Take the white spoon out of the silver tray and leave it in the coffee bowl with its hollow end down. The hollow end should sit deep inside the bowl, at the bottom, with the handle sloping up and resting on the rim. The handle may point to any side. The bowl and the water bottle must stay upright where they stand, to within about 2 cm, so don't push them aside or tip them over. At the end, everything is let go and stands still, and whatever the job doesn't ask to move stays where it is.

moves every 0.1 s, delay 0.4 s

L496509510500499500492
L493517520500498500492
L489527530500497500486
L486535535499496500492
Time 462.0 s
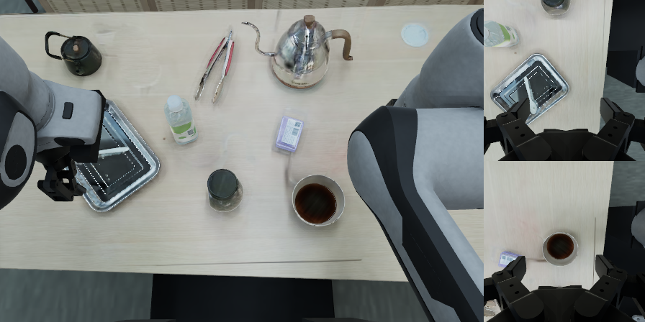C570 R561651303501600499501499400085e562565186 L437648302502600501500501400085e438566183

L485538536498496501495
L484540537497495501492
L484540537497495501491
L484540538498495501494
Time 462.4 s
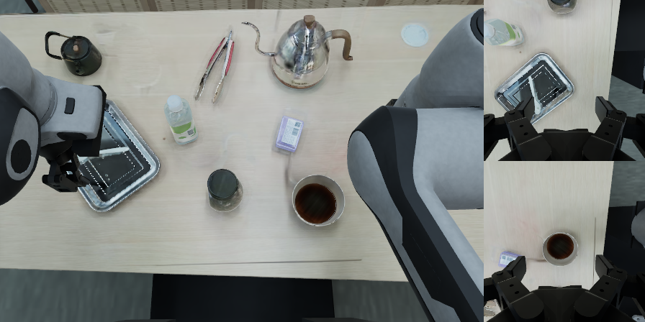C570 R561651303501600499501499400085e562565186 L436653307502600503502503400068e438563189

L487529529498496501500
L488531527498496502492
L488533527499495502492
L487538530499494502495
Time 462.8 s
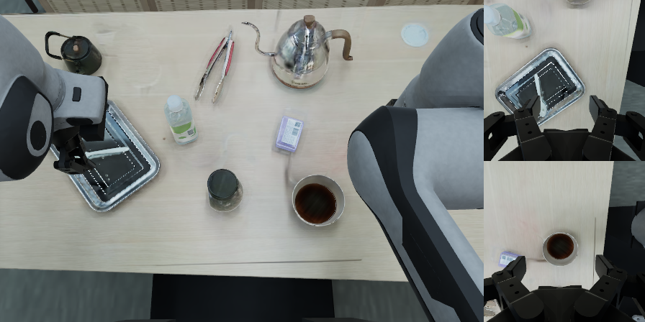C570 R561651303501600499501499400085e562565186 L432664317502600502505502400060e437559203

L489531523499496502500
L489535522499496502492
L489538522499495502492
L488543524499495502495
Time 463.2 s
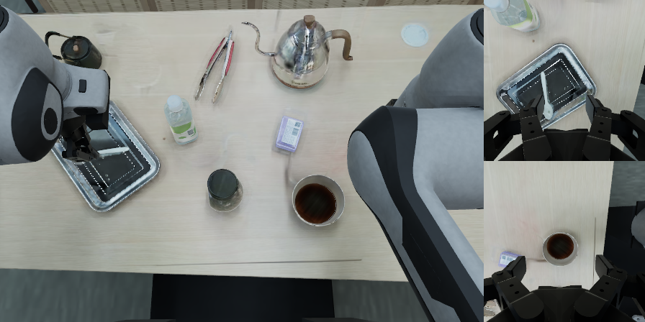C570 R561651303501600499501499400085e562565186 L430672324502600502509502400052e437557216

L489534518499496501500
L490538518499496501492
L491541517499495501492
L491546518499495501492
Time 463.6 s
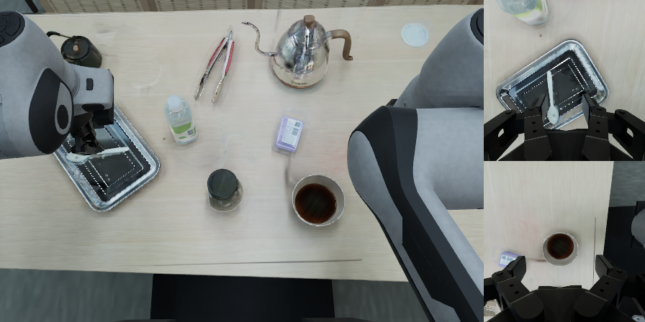C570 R561651303501600499501499400085e562565186 L428682329501600501512501401043e436558227

L493537514499496501500
L494538512499496501492
L495535510499496501492
L495533509500496501491
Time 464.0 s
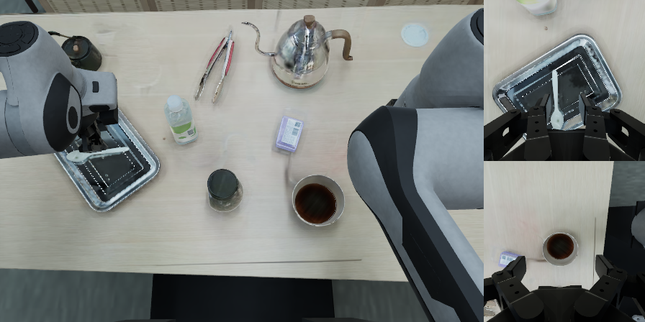C570 R561651303501600499501499400085e562565186 L426692333501600501515501401035e435560238

L495531508500497501500
L496524507
L496520506
L497517505
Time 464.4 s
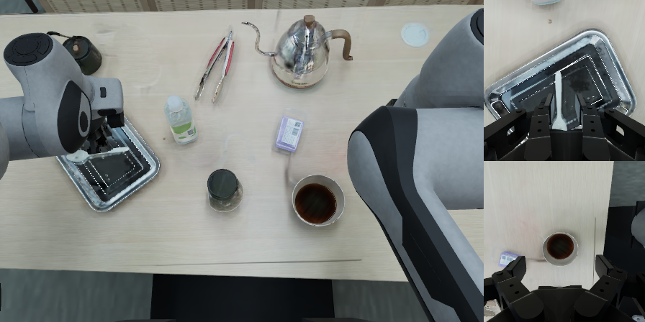C570 R561651303501600499501499400085e562565186 L425702335500600500518500402027e435562247

L497516504
L497515503
L497515503
L497515503
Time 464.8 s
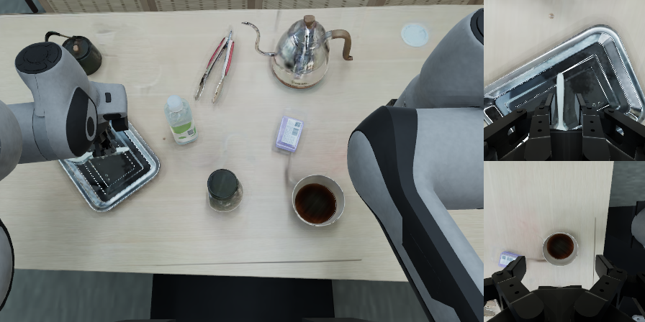C570 R561651303501600499501499400085e562565186 L425707336500600500518500402026e434564253

L497515503
L497512503
L497509503
L498507503
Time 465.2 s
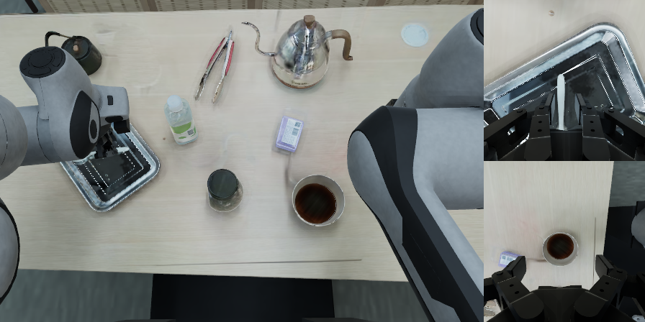C570 R561651303501600499501499400085e562565186 L424710336500600500518500402026e434566255

L498505503
L498504502
L498503501
L499502501
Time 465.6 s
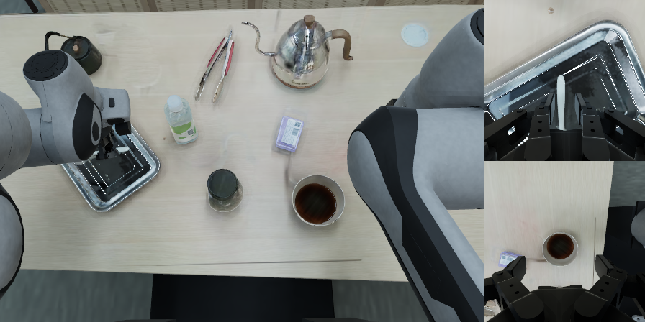C570 R561651303501600499501499400085e562565186 L424712336500600500519500402026e434567257

hold
hold
hold
hold
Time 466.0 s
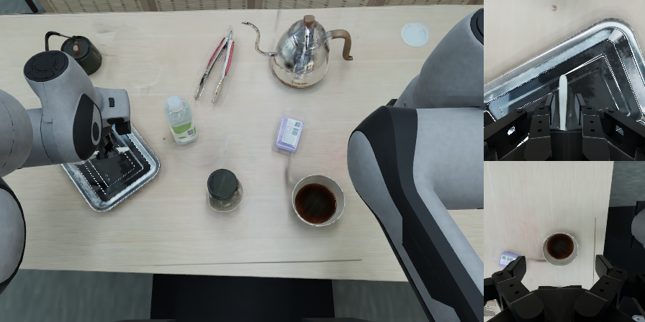C570 R561651303501600499501499400085e562565186 L424713337500600500520500402026e434567258

L500507499
L499514500
L499518500
L499519499
L500516500
L500511501
L500507502
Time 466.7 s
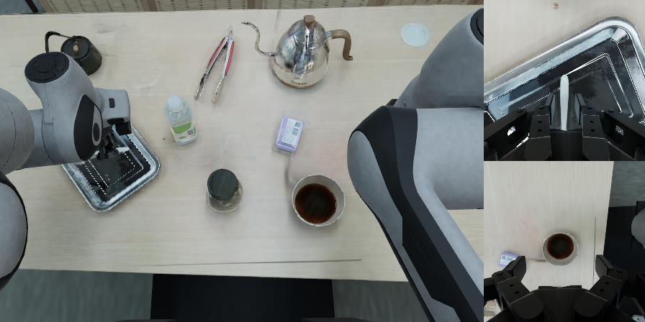C570 R561651303501600499501499400085e562565186 L423716337500600500520500402026e434568260

L500504502
L500502501
hold
hold
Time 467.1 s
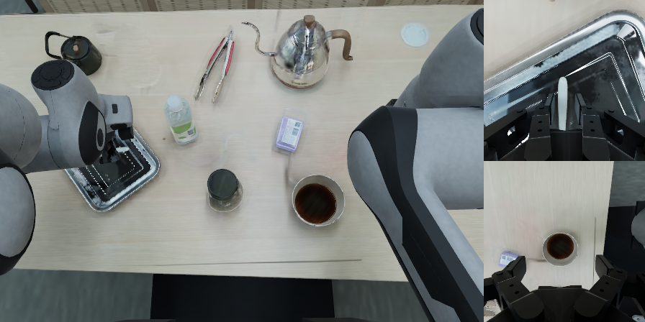C570 R561651303501600499501499400085e562565186 L423720336499600500520500402026e433570263

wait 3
L500501500500501499473
L501501500500501499473
L501501499500501499478
L501501499500501499487
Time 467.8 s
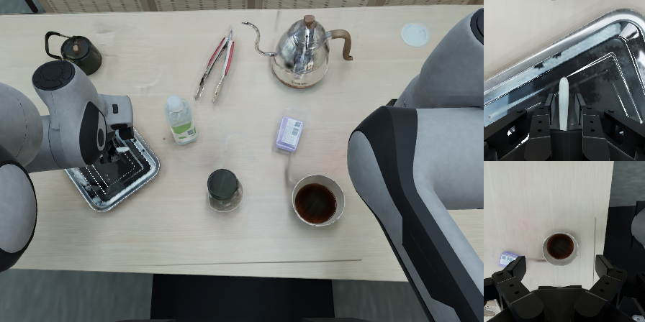C570 R561651303501600499501499400085e562565186 L423720337499600500520500402026e433570263

L501501499500501499489
L501501499500501500489
L501501499499500500489
L501501499
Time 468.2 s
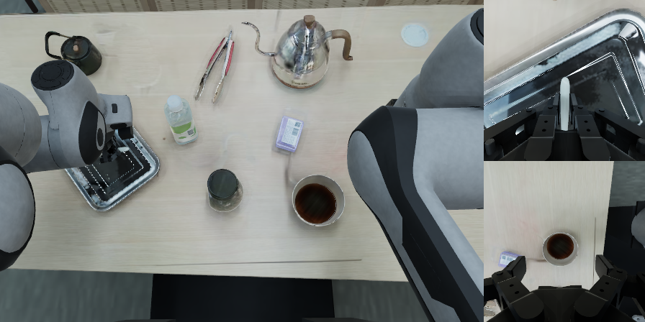C570 R561651303501600499501499400085e562565186 L423720337500600500520500402011e433570263

L501501499
L501501499
L501501499
L501491499
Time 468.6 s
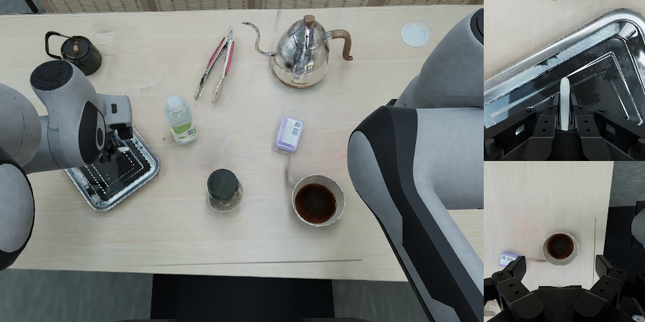C570 R561651303501600499501499400085e562565186 L423720337500600500519500402011e433570263

L501481499
L504463498
L507446497
L516427494
L524416491
L520432489
L513453488
L504475486
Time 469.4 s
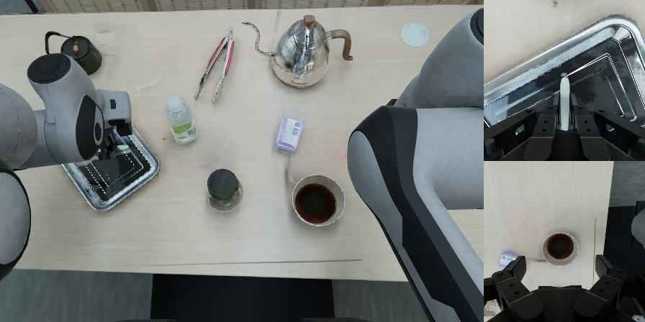C570 R561651303501600499501499400085e562565186 L424713338501600499519499402011e434567258

L499489486
L497494488
L497493492
L497492496
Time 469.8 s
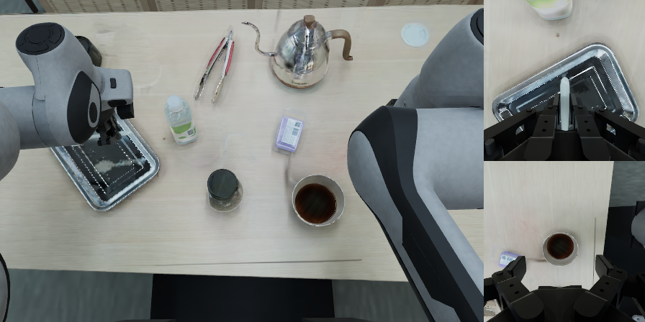C570 R561651303501600499501499400085e562565186 L430697338501600501518500402011e436562247

L497492498
L498495500
L499498500
hold
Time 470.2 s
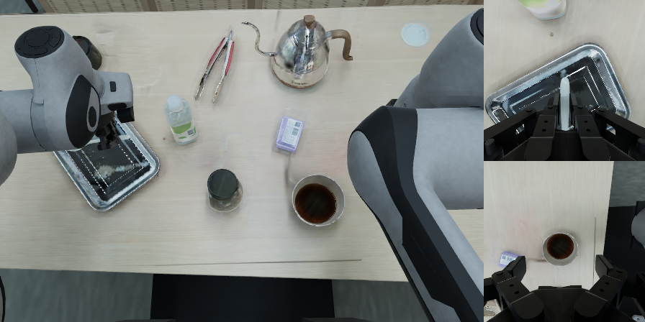C570 R561651303501600499501499400085e562565186 L430697335501600499520499402011e436561245

L501502501
L501503501
L501502501
L500502502
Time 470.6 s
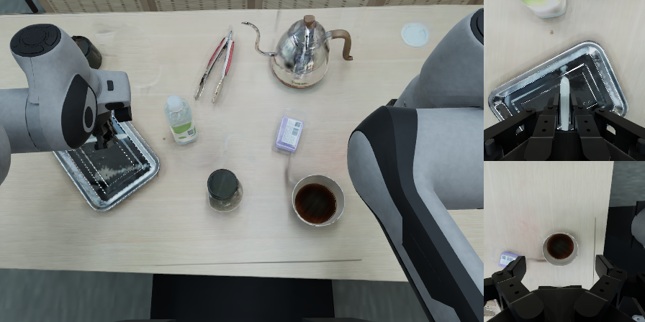C570 R561651303501600499501499400085e562565186 L429695335500600500520500402011e436561243

L500502502
L500502502
L500502502
L500502502
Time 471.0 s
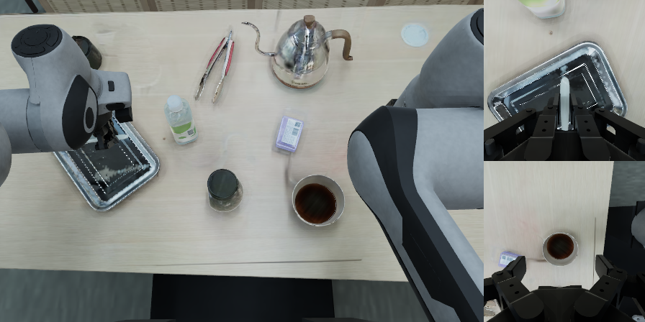C570 R561651303501600499501499400085e562565186 L430695335500600499520499402011e436561243

L500502502
L500501502
L500500502
L500500503
L500499503
L500500503
L500500502
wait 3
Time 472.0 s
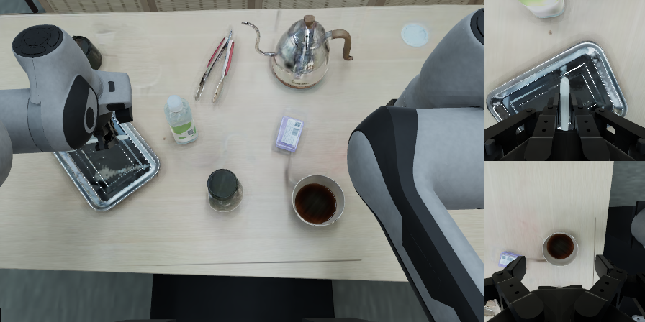C570 R561651303501600499501499400085e562565186 L430696335500600499520499402011e436561243

hold
R507500500 L511490496500503498490
R514500500 L521480492500505497490
R514500500 L522480491499505496490
R520500500 L529473486498507495490
R522500500 L534470482498508493490
R525500500 L539467479498509492490
R522500500 L533471481498508493490
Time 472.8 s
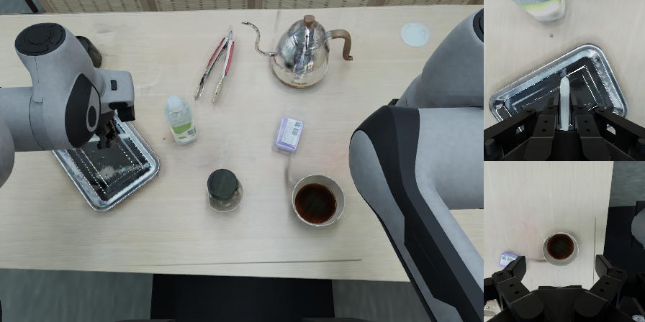C570 R562651304501600499500499400085e563565186 L433694335500600500518500402011e436560242

R523500500 L535473478498508493490
R525500500 L537474476497509492490
R528500500 L542474474497510492490
R524500501 L535478477497509493490
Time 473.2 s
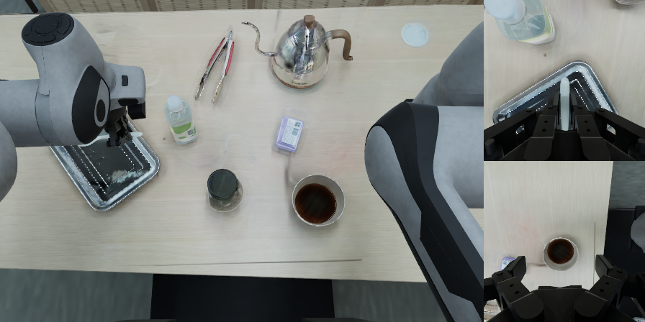C570 R567651303501600499499499400085e562565186 L442687333504600498511498401011e438559236

R524500501 L537479477498510492490
R525501502 L539479476497510491490
R528501502 L543479474497511491490
R525501502 L536482477497510492490
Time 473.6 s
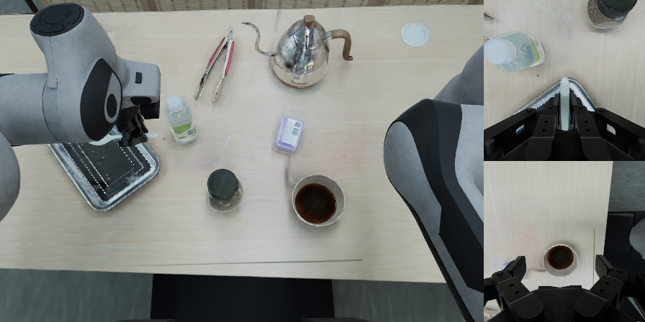C570 R573651303500600499499499400085e562565186 L452681330509600496504495400011e439558231

R525502503 L538482477497510492490
R524502503 L539482477497511491490
R526502504 L544481476497512490490
R522502504 L537483480498510492490
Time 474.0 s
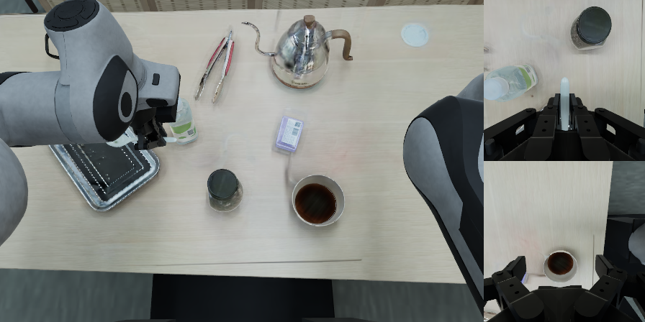C570 R579651303500600499499499400085e562565186 L463677325514599493495493400011e439558227

R521502504 L539484479497510491490
R520502504 L540484478497511491490
R521503504 L545484476496512490490
R519503504 L537486480497510491490
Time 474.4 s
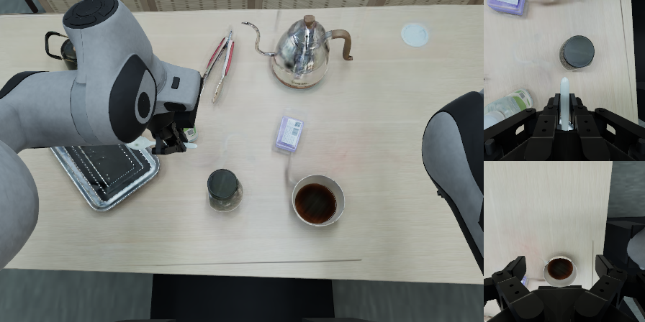C570 R584651303500600499499499400085e562565187 L474673321519598489486492401011e440557224

R515503504 L539487479497511491490
R510502504 L541488479497511491490
R508502504 L545488477497512490490
R507502504 L538490480497511491490
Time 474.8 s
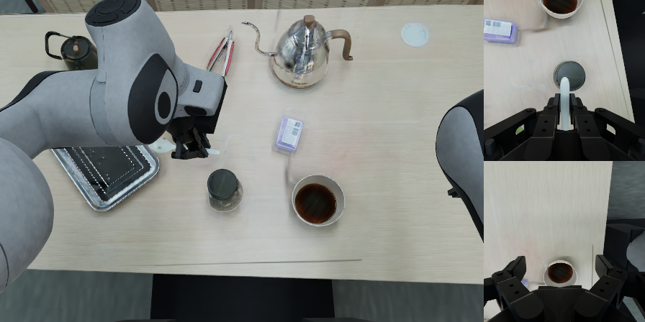C570 R588651303500600499499499400085e562564188 L486671317524596485477491403011e440557223

R506502503 L540492480496511491490
R505502502 L542494481496512491490
R503501501 L546494480496512490490
L540496483496511491490
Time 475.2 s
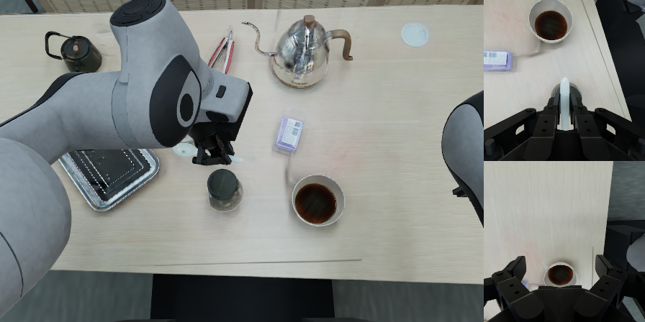C570 R589651303501600499500499400085e563564189 L497668312528594481467491406011e441557223

L541497482496511491490
L542498482496511491490
L547498480495512490490
L540498483496510491490
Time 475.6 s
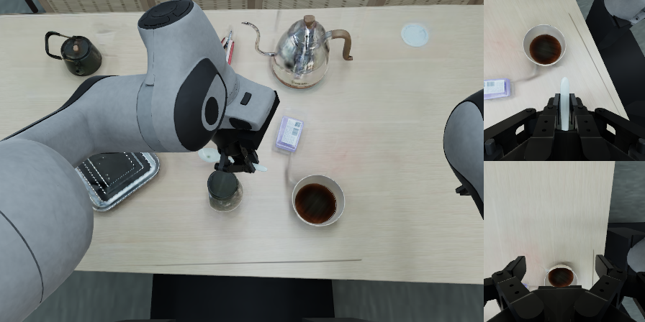C570 R591651304501600499501499400085e562563190 L509667308532592477458492410011e443558225

L541500483496511491490
L542502483496511491490
L546504482495512490490
L540504484496510492490
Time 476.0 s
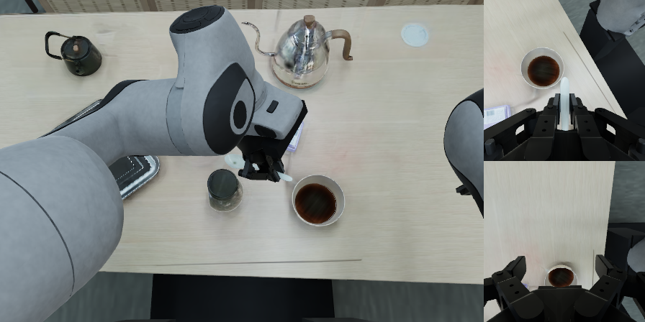C570 R591651304501600499501499400085e562563190 L520667304535589472450492414011e445558228

L541508484496510491490
L542511485496510491490
L545514484496510490490
L538512488497508491490
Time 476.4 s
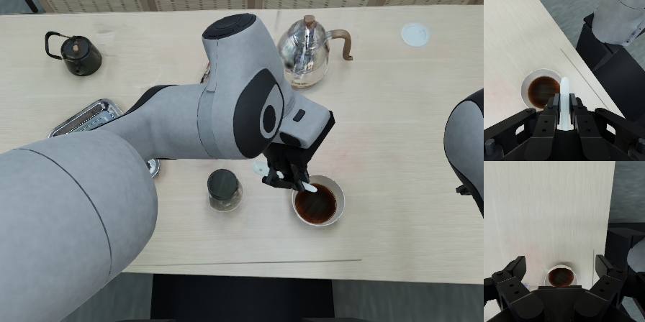C570 R591651304501600499501499400085e562563190 L531669300537586466442493419011e449559233

L536519490498508491490
L534526492498508491490
L535532492498509490490
L530527493498507492490
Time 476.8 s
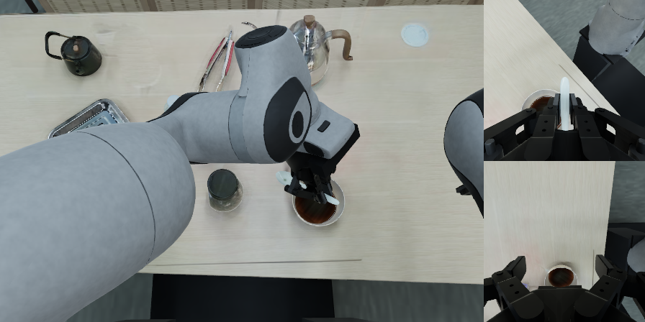C570 R591651304501600499501499400085e562563190 L542673295538583459434494425011e453561239

L526532496498506492490
L521534498499506492490
L518534499499505492490
L514526499499504493490
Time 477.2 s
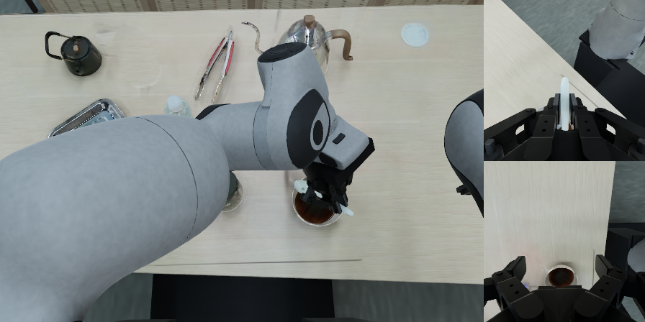C570 R591651304501600499501499400085e562563190 L549681292539580455428495430011e458565246

L512522500500502494490
L511518501500501495490
L510515501501500495490
L510513500501500495490
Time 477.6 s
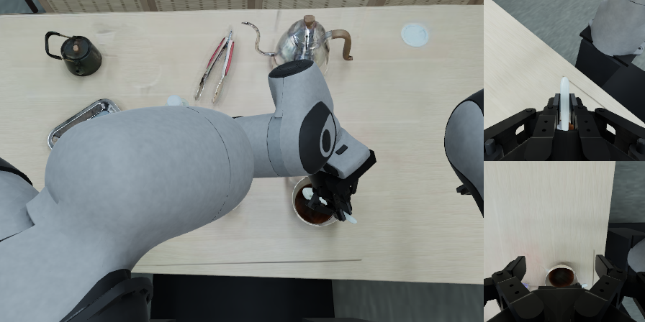C570 R591651304501600499501499400085e562563190 L553692291539578451425496434011e462569253

L509509500501500495490
L509507500500500495490
L509506500500500495490
L508506500501500495490
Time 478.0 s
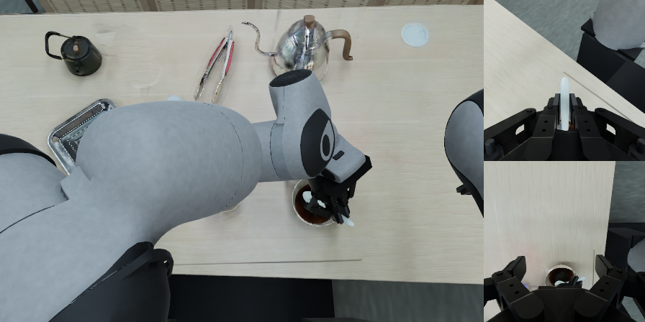C570 R591651304501600499501499400085e562563190 L553698291539578451424497435011e465572257

L508506500501500496490
L508507500501500496490
L508504500501500496490
L508501500501500496490
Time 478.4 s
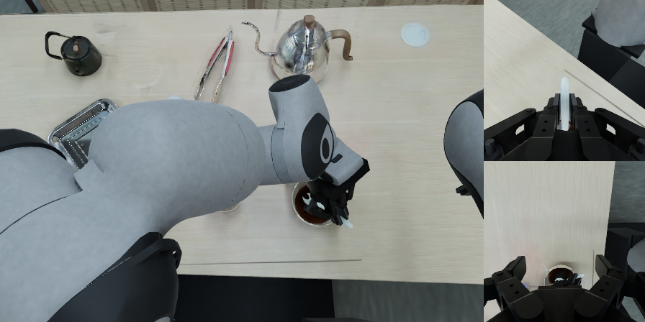C570 R591651304501600499501499400085e562563190 L553701291539578451424497435011e466574259

L508499500501500496490
L507497500501500496490
L507497500501500496490
L507497500501500496490
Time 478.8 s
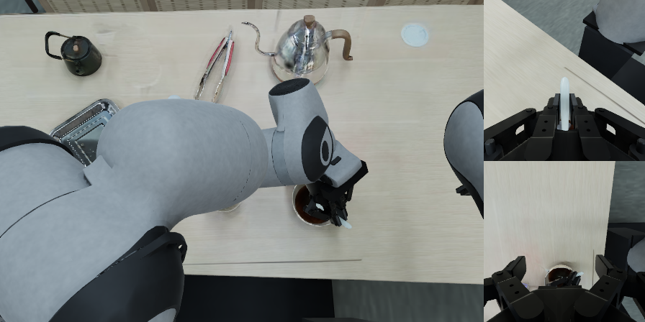C570 R591651304501600499501499400085e562563190 L554703291539578451424497435011e466575260

L506497500500500496490
L503498500
hold
hold
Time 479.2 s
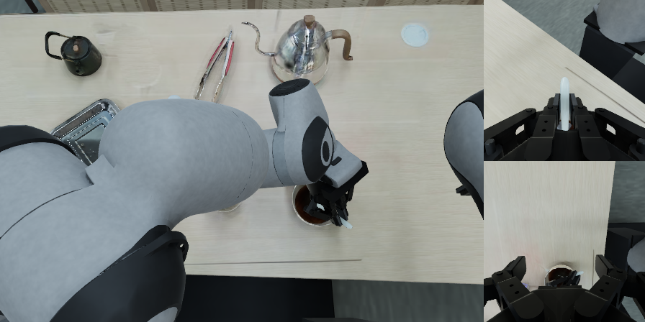C570 R591651304501600499501499400085e562563190 L555703291540578451424499435011e466575260

hold
hold
hold
hold
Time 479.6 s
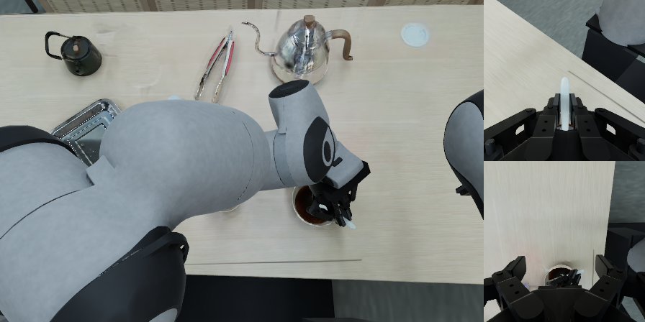C570 R591651304501600499501499400085e562563190 L556703291542577451424501435011e466575260

hold
hold
hold
hold
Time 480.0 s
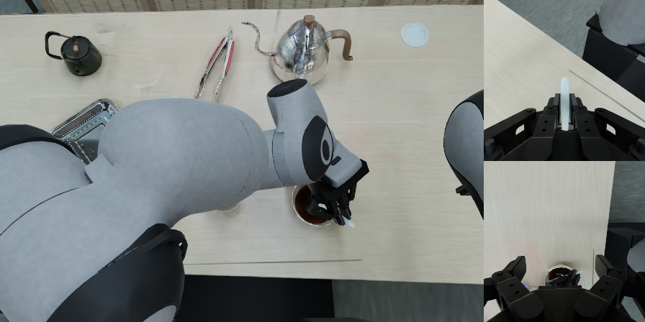C570 R591651304501600499501499400085e562563190 L555703292542576451424501435011e466575261

hold
L500500500500500500520
L500500500500500500520
L500500500500500500520
L500500500500500500511
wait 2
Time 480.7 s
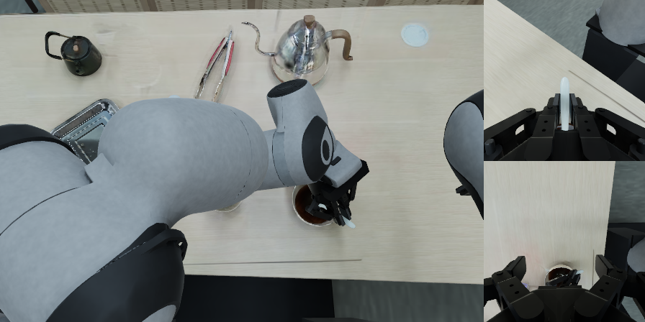C570 R591651304501600499501499400085e562563190 L555703292542576451424501435021e466575261

hold
hold
hold
hold
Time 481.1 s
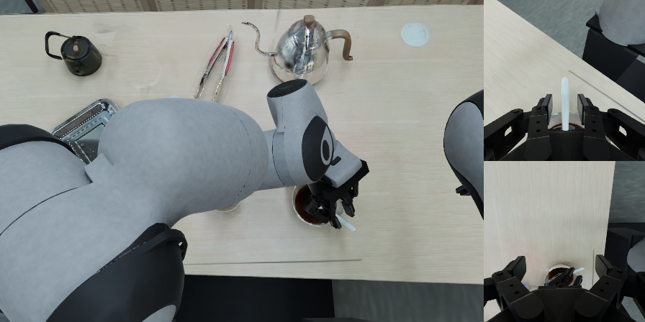C570 R591651304501600499500499400085e562563190 L555703292542576451424501435032e466575261

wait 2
L497492503500500500507
L494485507500500500507
L489468513500500500524
L484452517500500501519
L480435518500501501540
L477425518500501502533
L478424513500501503524
L480427509500501504515
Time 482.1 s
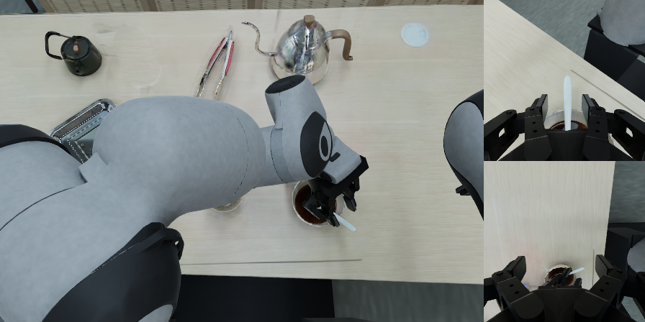C570 R591651304501600499500499400085e562563190 L555698294544576452425502434052e464573259

L484450502500501505506
L487472498500501505500
L489490496499500505500
L490499496499500505500
